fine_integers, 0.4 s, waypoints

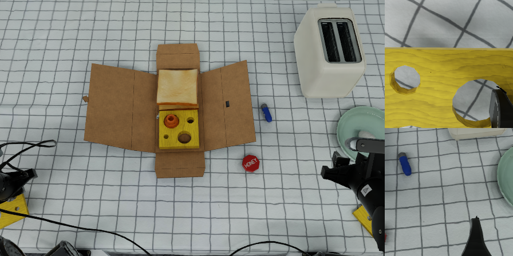R 217 -317 192, 71 -7 -70, -9 -100 0, 41. L 172 436 62, 12 6 -99, 47 -88 1, 9. Camera -2 7 857, 39 1 -92, 1 -100 0
21655,-31748,19173,28605,-1283,11952,4130,17167,43644,6158,-30183,-7510,-2090,943

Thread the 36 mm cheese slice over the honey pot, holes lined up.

21651,-31760,19168,28584,-1304,11955,4196,17168,43601,6950,-30100,-7335,-2201,0
